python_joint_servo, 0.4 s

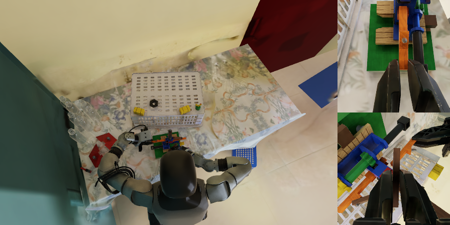R joints -50 -57 78 -41 -61 27 33, 227 2 151, 51 63 -58, 11 62 77, 7. L joints -65 70 -75 14 -47 -3 -53, 282 118 115, 6 -72 -69, -100 -9 0, 10. Camera -43 47 1163, 43 -3 -90, -6 -100 0
right.servo_j([-0.871, -0.993, 1.355, -0.722, -1.064, 0.463, 0.581])
right.gripper.move(0.007)
left.servo_j([-1.129, 1.223, -1.304, 0.242, -0.818, -0.051, -0.919])
left.gripper.move(0.010)

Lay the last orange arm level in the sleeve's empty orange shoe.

right.gripper.move(0.000)
left.servo_j([-1.117, 1.214, -1.309, 0.250, -0.806, -0.054, -0.919])
left.gripper.move(0.000)
